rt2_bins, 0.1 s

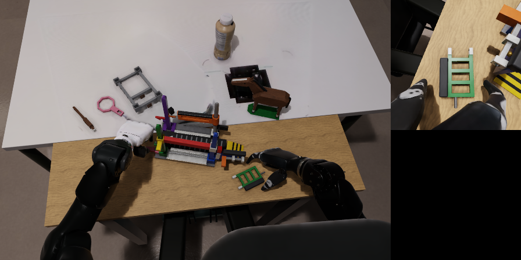R 375 -133 30, -20 46 -86, 93 36 -2, 77, tips 0 71 174, -2 160 178, -14 100 120, -32 100 120, -50 102 118. L 482 174 54, -4 -18 -98, 97 -24 0, 26, tips -1 100 164, -5 143 174, 7 102 116, 26 106 115, 44 111 111. Camera 117 64 872, 44 -3 -90, -8 -100 0

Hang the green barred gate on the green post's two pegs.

0 127 129 127 128 128 128 64 128 128 128 128 128 128 128 128 128 128 128 128 128 128 128 128 128 128 128 128 128 171 128 128 128 128 128 128 128 128 128 128 128 128 128 128 128
